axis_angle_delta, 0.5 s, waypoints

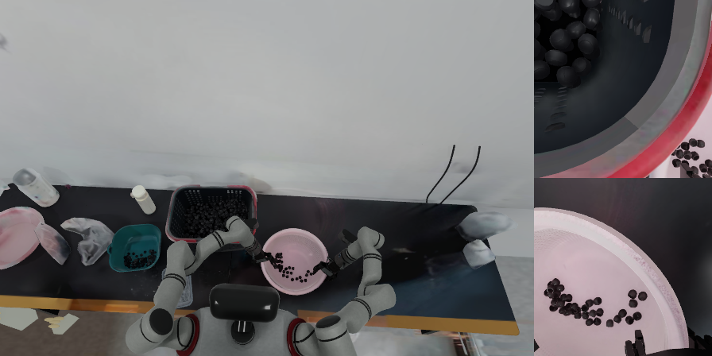R 288 -288 83, -17 43 -89, -45 -83 -32, 50. L 330 -50 84, -8 -33 -94, 14 -94 31, 51. Camera -106 -46 1434, 54 0 -84, 4 -100 2

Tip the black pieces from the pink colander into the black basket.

right position: -0.1 0.2 -0.5; rotation: 0.22 0.97 0.11 0.3; gripper: 0.9
left position: -0.2 -0.3 -0.5; rotation: -0.65 0.69 -0.32 0.1; gripper: 0.9
